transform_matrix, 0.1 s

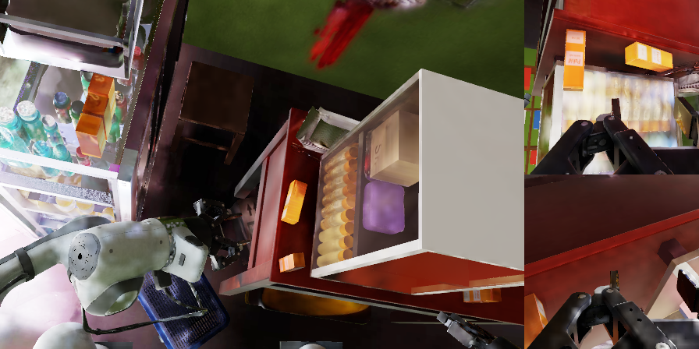R 147 -516 822, 59 34 -73, 4 89 45, 57. L 312 22 895, 28 -81 -52, 94 34 -1, 53. Camera 129 216 1751, 33 -26 -91, 1 -96 27
right matrix: -0.807 0.043 0.589 0.147 0.298 0.892 0.342 -0.516 -0.511 0.451 -0.732 0.822; gripper: 0.057
left matrix: -0.187 0.942 0.279 0.312 0.487 0.335 -0.807 0.022 -0.853 -0.015 -0.521 0.895; gripper: 0.053

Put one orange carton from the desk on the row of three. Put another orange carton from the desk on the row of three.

right matrix: -0.752 -0.023 0.658 0.149 0.273 0.899 0.343 -0.530 -0.599 0.438 -0.670 0.812; gripper: 0.056
left matrix: -0.162 0.957 0.241 0.309 0.493 0.290 -0.821 0.006 -0.855 -0.014 -0.518 0.887
